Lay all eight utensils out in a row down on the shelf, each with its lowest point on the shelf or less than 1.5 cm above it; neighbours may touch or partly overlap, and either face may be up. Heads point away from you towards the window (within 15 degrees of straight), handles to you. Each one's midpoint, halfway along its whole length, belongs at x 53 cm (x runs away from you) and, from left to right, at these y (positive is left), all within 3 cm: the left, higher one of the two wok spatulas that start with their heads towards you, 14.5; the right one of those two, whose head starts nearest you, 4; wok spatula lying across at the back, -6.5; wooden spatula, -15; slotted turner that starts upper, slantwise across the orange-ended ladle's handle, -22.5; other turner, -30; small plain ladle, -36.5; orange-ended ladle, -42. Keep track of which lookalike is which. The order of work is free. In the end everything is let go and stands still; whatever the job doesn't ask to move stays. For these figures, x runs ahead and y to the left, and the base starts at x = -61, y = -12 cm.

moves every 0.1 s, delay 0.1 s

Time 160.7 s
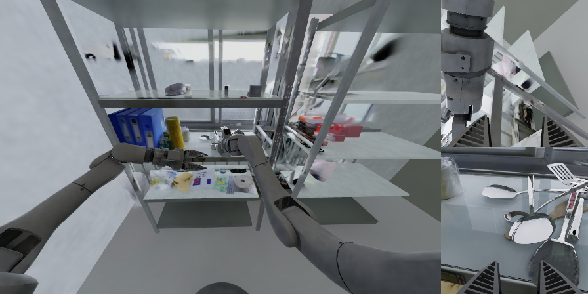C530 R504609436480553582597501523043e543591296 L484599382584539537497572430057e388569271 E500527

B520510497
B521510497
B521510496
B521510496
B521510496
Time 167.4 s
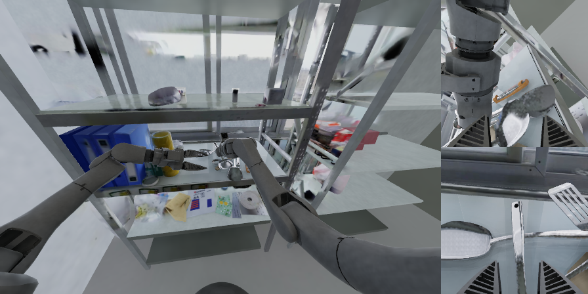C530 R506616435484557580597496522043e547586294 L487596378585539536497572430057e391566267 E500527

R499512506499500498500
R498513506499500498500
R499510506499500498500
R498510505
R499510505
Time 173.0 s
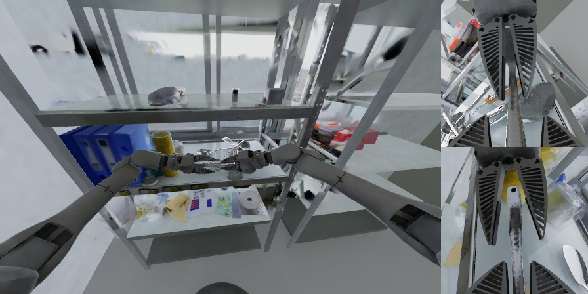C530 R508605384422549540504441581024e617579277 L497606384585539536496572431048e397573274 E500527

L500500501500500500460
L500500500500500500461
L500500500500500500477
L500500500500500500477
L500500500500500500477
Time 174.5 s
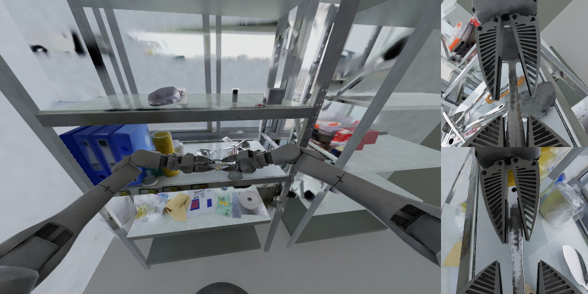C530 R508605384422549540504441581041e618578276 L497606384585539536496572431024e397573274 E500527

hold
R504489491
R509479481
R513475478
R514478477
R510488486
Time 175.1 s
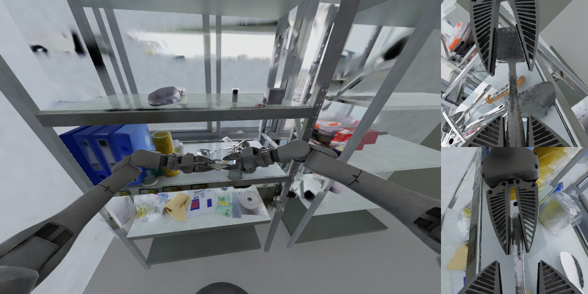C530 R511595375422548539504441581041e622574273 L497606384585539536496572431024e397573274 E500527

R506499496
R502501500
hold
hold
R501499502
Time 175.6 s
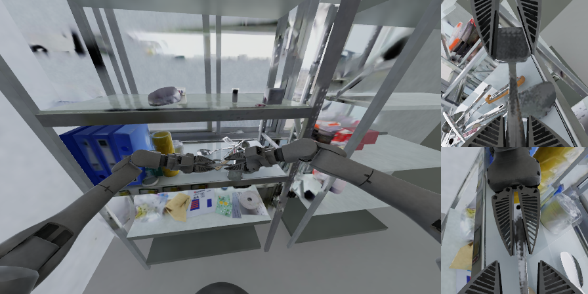C530 R512595374422549539504441581041e625572270 L497606384585539536496572431024e397573273 E500527

hold
hold
L496501505498495498490
L492502509496490496490
L490503510495488495490
L491504509495488495490
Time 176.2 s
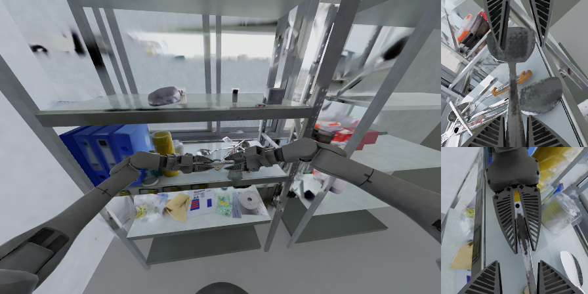C530 R512595374422549540504441581041e625572270 L494607387582537544507569428024e396574270 E500527

L491504509495488495490
L491504509495489495490
L491504509495488495490
L491503510495488494490
L492504508495488494490
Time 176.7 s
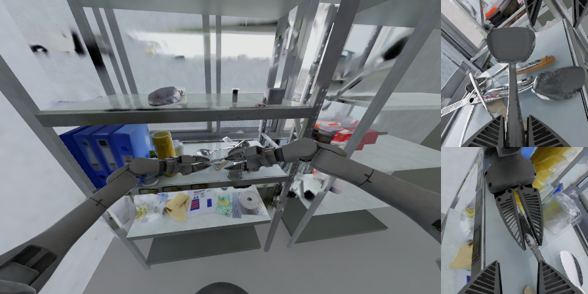C530 R512595374422549540504441581041e625572270 L489608393574534557528562427024e396577263 E500527

L491504509495488495490
L491503509495488495490
L491503509496488494490
L491503509496488494490
L492503509495488494490
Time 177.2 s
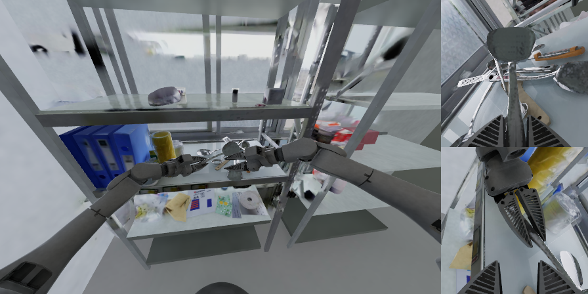C530 R512595374422549540504441581041e625572270 L484610398563533570548554431024e398581259 E500527

L491502510495489495490
L491502510495489495490
L491501511496488494490
L492501510496488494490
L492501510495488494490
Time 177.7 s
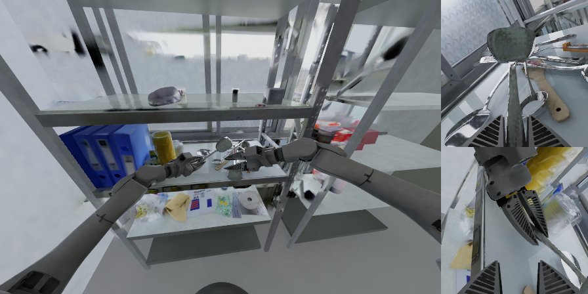C530 R512595374422549540504441581041e625572270 L479611403551534579566544439024e402587257 E500527

L491501510495488494490
L491499511496488494490
L492499511496488495490
L492499511496488495490
L494500510496489494490
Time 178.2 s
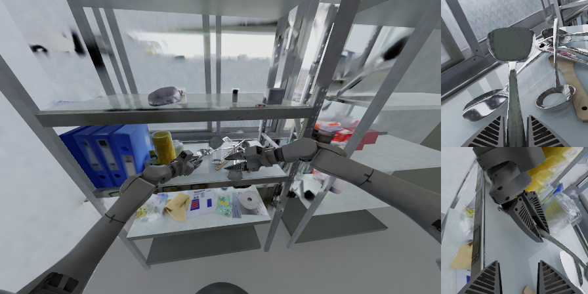C530 R512595374422549540504441581041e625572270 L473613409535537586581533452024e409593259 E500527

L493500511496489494490
L494500511496488494490
L494499511496488494490
L494499510496489494490
L493499511496489495490
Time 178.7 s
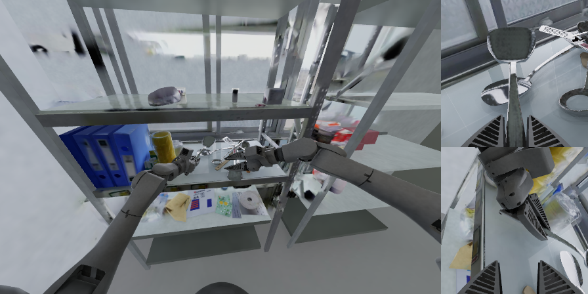C530 R512595374422549540504441581041e625572270 L468614414521541589592522468024e420598264 E500527

L492500512496488495490
L492499512497488495490
L493500512496488494490
L491500511496488494490
L491499512496488495490
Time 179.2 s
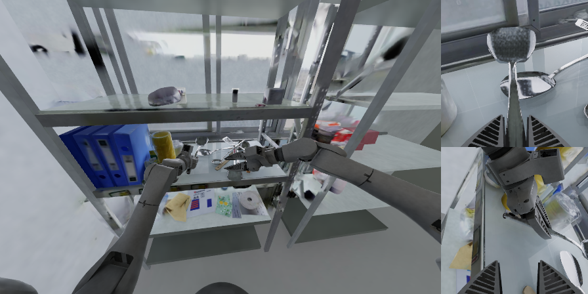C530 R512595374422549540504441581041e625572270 L463616419505546589598513488024e433601271 E500527

L492499512496488495490
L492499512496488494490
L493499512496489494490
L493500512496489495490
L493499512497488495490
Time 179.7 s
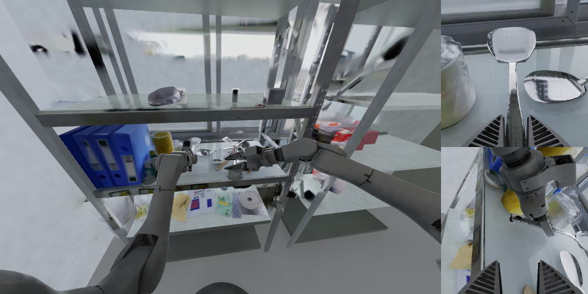C530 R512595374422549540504441581041e625572270 L457617424491553584600504508024e447600279 E500527

L497504508498492496490
L502508505499497497490
L499511504
L498512503500498499490e495501498
L498513502
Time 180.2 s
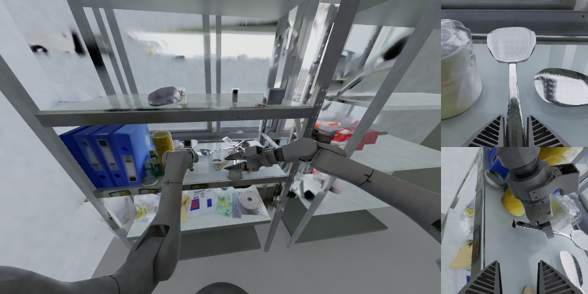C530 R512595374422549540504441581041e625572270 L455623426486556582599500516024e453599282 E500527

L497513503500498500490
L499513503500498499490
L501512502
L500510501
L500505500500500500517
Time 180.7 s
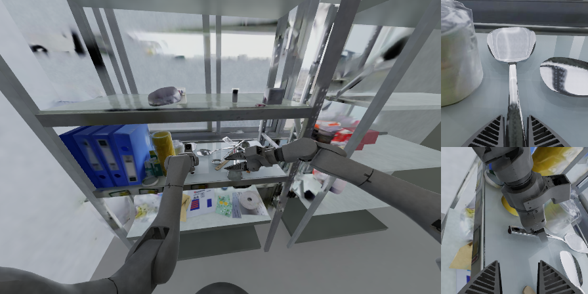C530 R512595374422549540504441581041e625572270 L455629427485557581598500518024e452599281 E500527

L500501501500500500517e495500500
L500500501500500500516
hold
L502497501
L502497501
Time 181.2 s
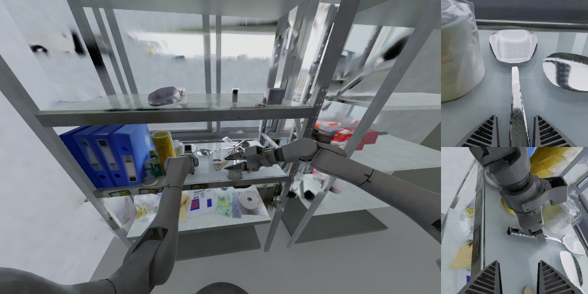C530 R512595374422549540504441581041e625572270 L454630427484557581598500519038e452599281 E500527

L502498501
L508476497501500500507
L514453492501500500507
L512465494500500499505
L505488498
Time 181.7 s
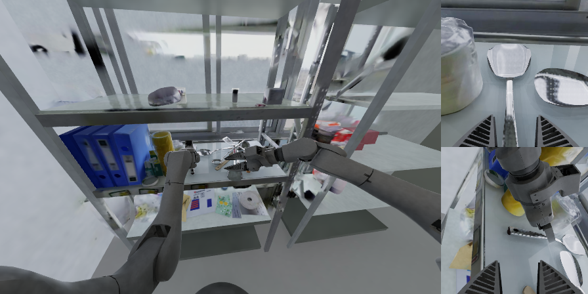C530 R512595374422549540504441581041e625572270 L458617425485556582598500519044e454598283 E500527

hold
L497502498
L497502498
L498501499
hold
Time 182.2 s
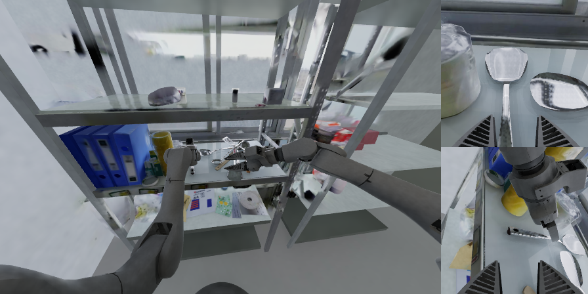C530 R512595374422549540504441581041e625572270 L458618425485556581598499519045e455597284 E500527

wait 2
L509494506501503501500e498498503
L535479521505510502500e493492512
L568462536510520503500e486485522
L593451543513527505500e481476531
L605454537513532508500e477468536
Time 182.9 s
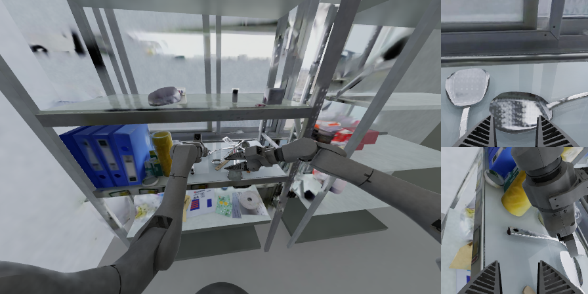C530 R512595374422549540504441581041e625572270 L484606436504547588600503494045e450591291 E500527

L603468526510534511500e474462538
L586489513507533514500e473458536
L560508505504530515500e473457531
L532522500501526514500e474459524
L508527499499520513500e478464519
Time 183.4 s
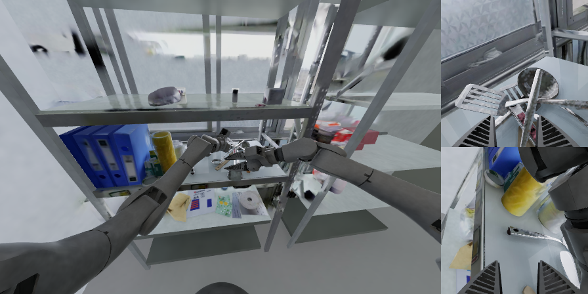C530 R512595374422549540504441581041e625572270 L527606439544546577577525441045e440575306 E500527

L493524500498513511500e483471513
L490514501499507507500e490481508
L494503502500503503500e495492503
hold
hold
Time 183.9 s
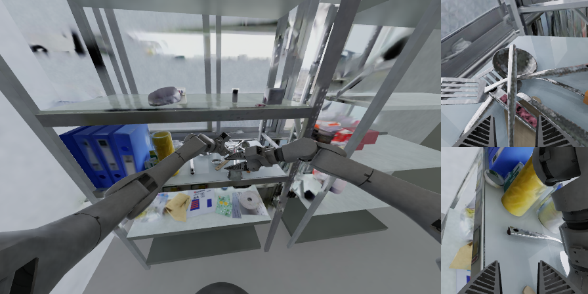C530 R512595374422549540504441581041e625572270 L524613439548553570566531431045e435565310 E500527

hold
hold
L500505504500501500500
L500510507500502499500
L500513507500503500500
L500513507501503500500
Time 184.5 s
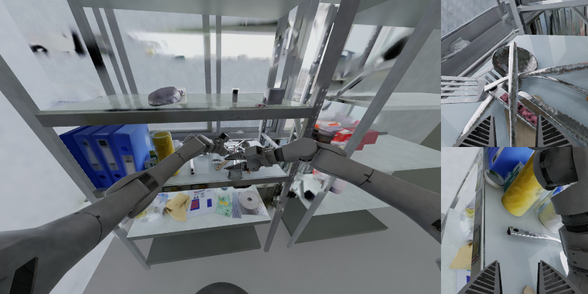C530 R512595374422549540504441581041e625572270 L524617441551552569564530430045e436564311 E500527

L500512508
L500510506500502500500
L501510504
L501511506
L502510504
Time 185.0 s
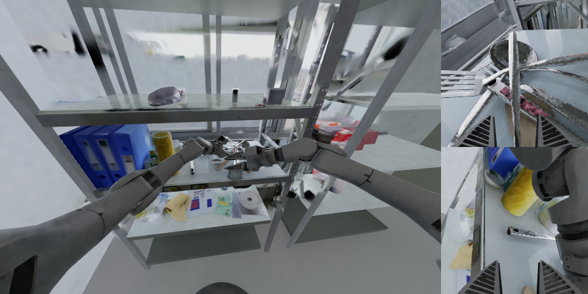C530 R512595374422549540504441581041e625572270 L524622444552552568563530429045e438563312 E500527

L502504501500500500460
L502501499500500500460
L501501499500500500473
L500502500500500500473
L500502500500500500473
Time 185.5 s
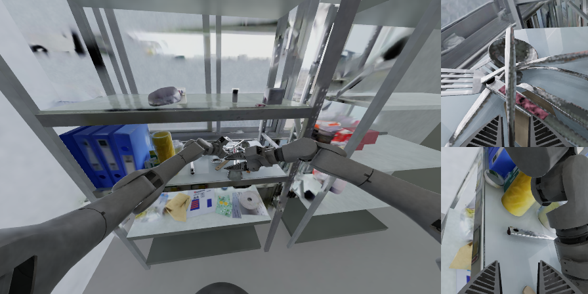C530 R512595374422549540504441581041e625572270 L524622444552552568563530429027e438563312 E500527

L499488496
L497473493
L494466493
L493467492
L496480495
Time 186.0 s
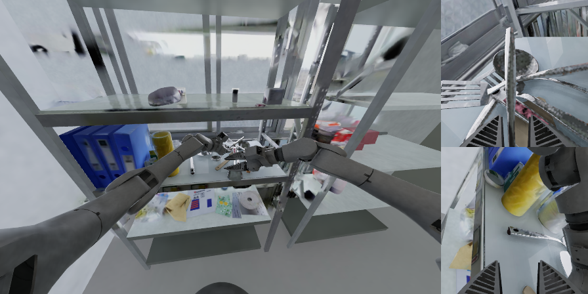C530 R512595374422549540504441581041e625572270 L523611441552552568563531429027e435562312 E500527

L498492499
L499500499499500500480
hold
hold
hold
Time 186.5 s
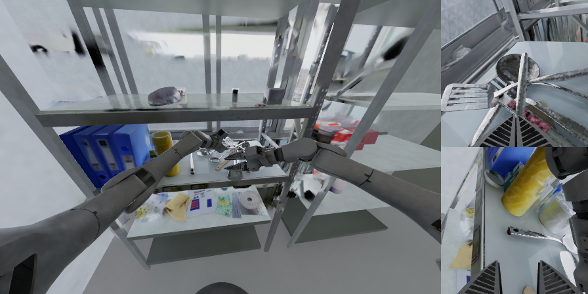C530 R512595374422549540504441581041e625572270 L523609441552552568563531429000e433561312 E500527

hold
L498505499500504500540
L495510498500508500540
L492513499500510500536
L491512500501510500513
L494511504501505501506
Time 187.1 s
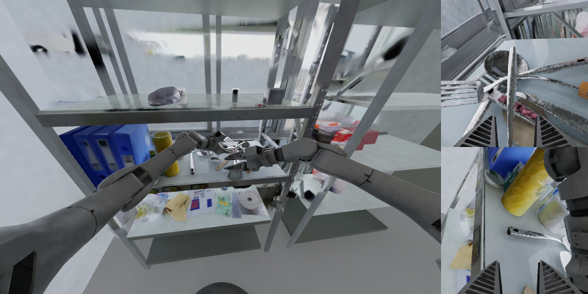C530 R512595374422549540504441581041e625572270 L521614439561552560553529421046e432559312 E500527

L497512507
L502512506
L502513506
L501511505
L502511505
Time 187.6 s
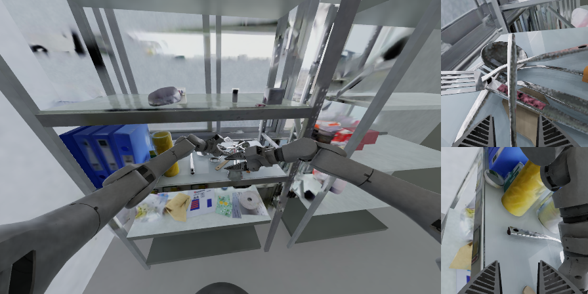C530 R512595374422549540504441581041e625572270 L520621443561552560553530420046e436558314 E500527

L503512506
L503509505
L503503502501501500487
L502500500501501500487
L501501500501501501493
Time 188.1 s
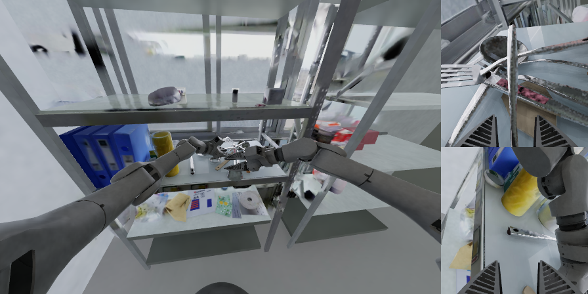C530 R512595374422549540504441581041e625572270 L520624444561552560553530420032e439557315 E500527

hold
hold
hold
L501500500500500500468
L500500500500500500468
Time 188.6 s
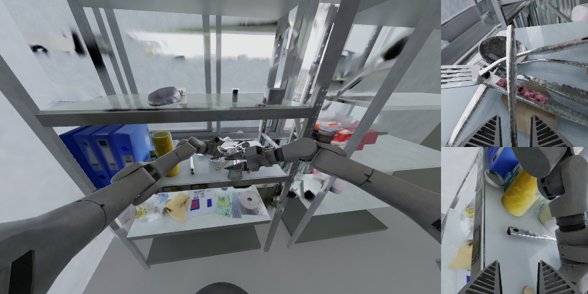C530 R512595374422549540504441581041e625572270 L521624444561552560552531420027e438557315 E500527

L500500500500500500474
L500500500500500500474
L500500500500500500474
L498486497
L497472494
L494466493
L493468492
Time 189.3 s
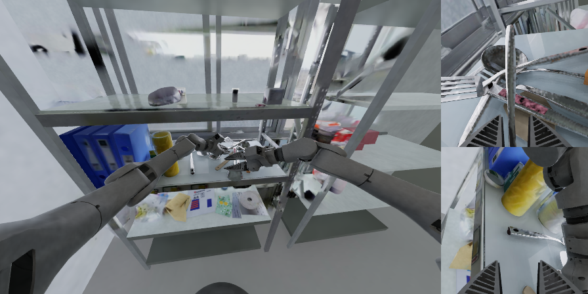C530 R512595374422549540504441581041e625572270 L520615442561552560551532420027e434557314 E500527

L494481495
L496494498
hold
hold
hold
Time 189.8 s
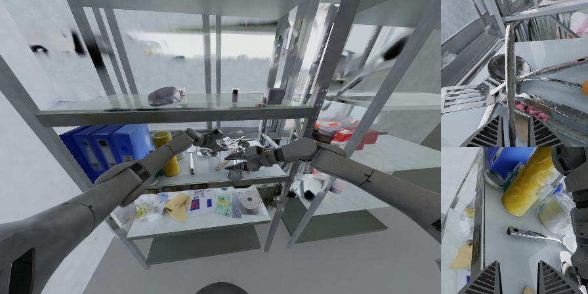C530 R512595374422549540504441581041e625572270 L519610441561552560552531420027e429558312 E500527

L501500497499500498490e498503498
L502500490498500494490e494511493
L502499481496500490490e488522486
L498500473494499486490e483532477
L491498466494498484490e478539468
L480497462495498483490e474543459
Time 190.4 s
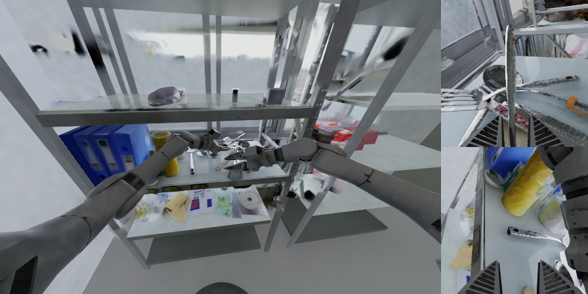C530 R512595374422549540504441581041e625572270 L518605432569542558558516420027e423568303 E500527

L467494459495497484490e473542451
L455493456496496486490e472539444
L449492453498496489490e472534439
L447494450499496492490e474527437
L450494450499496495490e477519439
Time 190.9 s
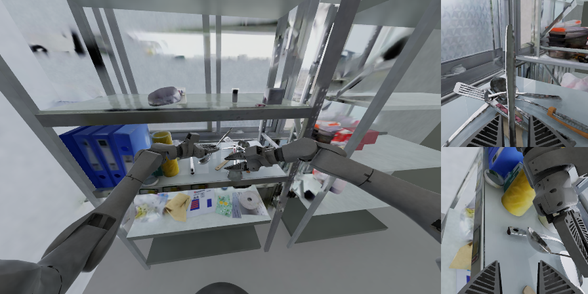C530 R512595374422549540504441581041e625572270 L492594410573525564566500425027e410584276 E500527

L458496451500497498490e480512444
L467497457e484506453
L478500465499499501490e488502464
L488501478e493500478
L496503490e497500490
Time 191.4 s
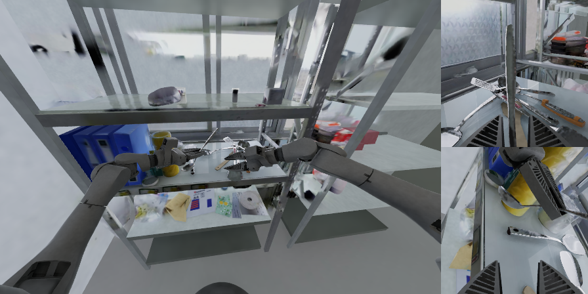C530 R512595374422549540504441581041e625572270 L479591395571524566568500427027e403588258 E500527

L499502498
hold
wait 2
R503499508500502501500e499502501
R512497531500508503500e493506507
R524495562499515505500e486510516
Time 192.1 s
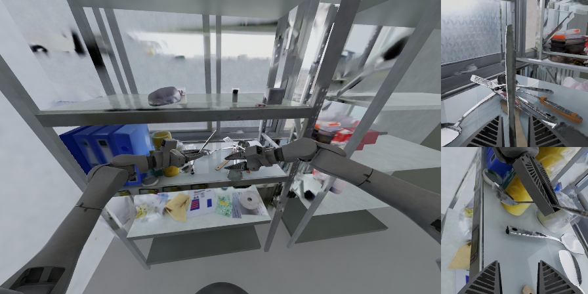C530 R516595382424547545512442581041e621574274 L479592394571525566568499427027e403588257 E500527

R535495586499520506500e478513525
R543498598498524507500e471514532
R547504600496527508500e465512536
R545513594493527508500e460509539
R540521583491525507500e456504540
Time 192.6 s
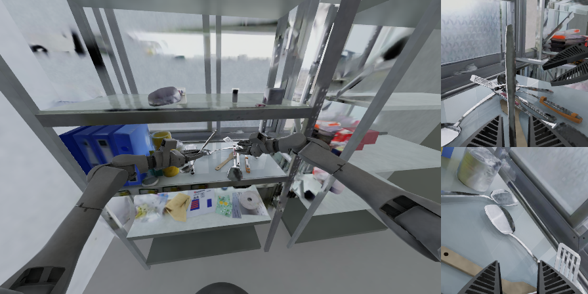C530 R539599429445544571552452571041e608578287 L479592394571525566568499427027e402588257 E500527

R532526569491522505500e456499538
R523529553491519503500e458496533
R514527538491515502500e463494528
R507522525493511501500e471493521
R502513514496506501500e482495512
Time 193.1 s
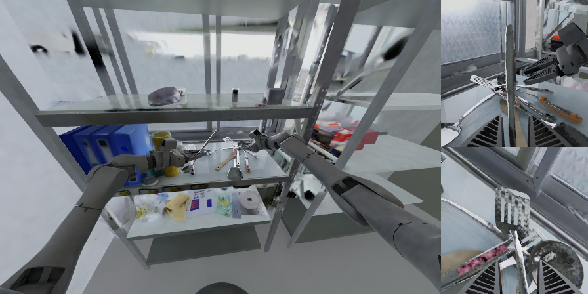C530 R549612450463553576572464559041e592577300 L479592394571525566568499427027e402588257 E500527

R500505505e492498505
R500501502
R501500501
hold
hold
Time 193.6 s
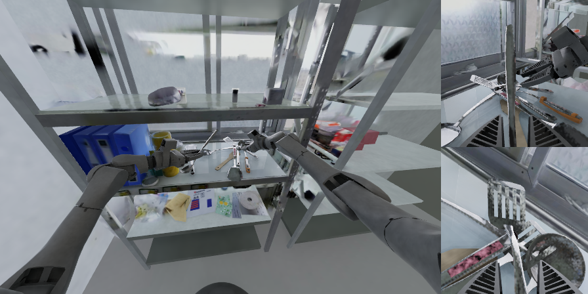C530 R549613451464554576573465559041e588576302 L479592394571525566568499427027e402588257 E500527

hold
R500504503
R501510506
R499512508500500499500
R498513507
R497512508
R498510506
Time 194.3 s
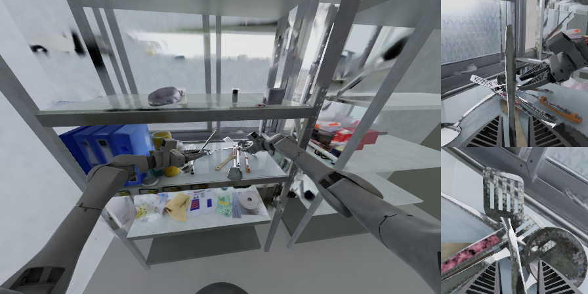C530 R550619455465554576573465558041e585575304 L479592394571525566568499427027e402588257 E500527

R498510506
R499511506
R498509505
R497504502500500500494
R497500500500500500494
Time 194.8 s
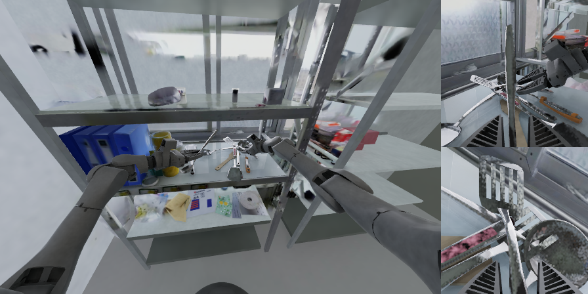C530 R550623457465554576573465558037e582575306 L479592394571525566568499427027e402588257 E500527

hold
hold
R501502500
R500502500
R500501500500500500464
R499500500500500500464
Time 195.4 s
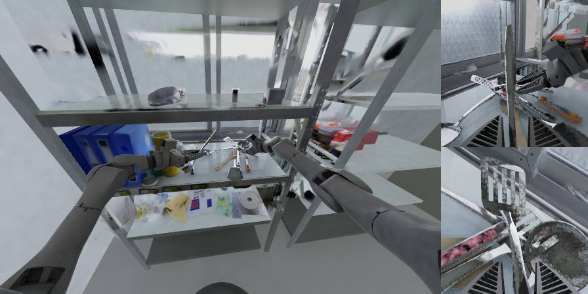C530 R550623457465554577573464558025e582575306 L479592394571525566568499427027e402588257 E500527

R499500500500500500476
R500500500500500500476
R500500500500500500476
R500477493
R501454486
R504465490
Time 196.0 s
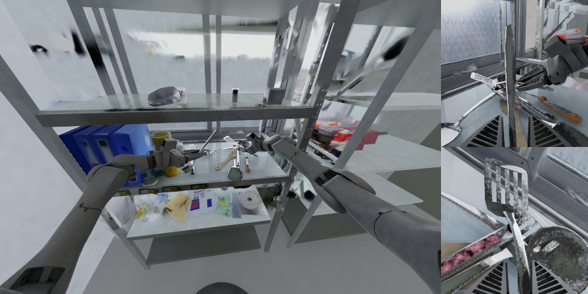C530 R549614454465554577573464558025e584575305 L479592394571525566568499427027e402588257 E500527

R505490496
R502502498
hold
hold
hold
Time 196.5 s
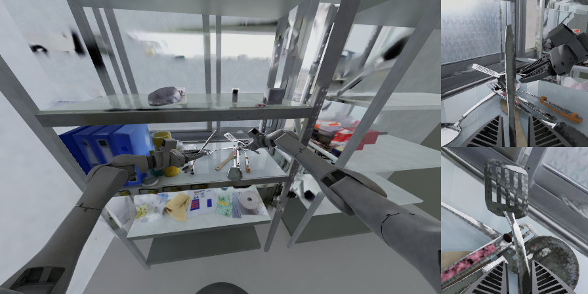C530 R550612453465554577573464558025e588575304 L479592394571525566568499427027e402588257 E500527

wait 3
R498497501501500500490e501500500
R491492502503499500490e502501499
R482485503506499500490e503502498
R470477503508498502490e505502497
R461472500510498503490e506503496
R456468497511498504490e508503495
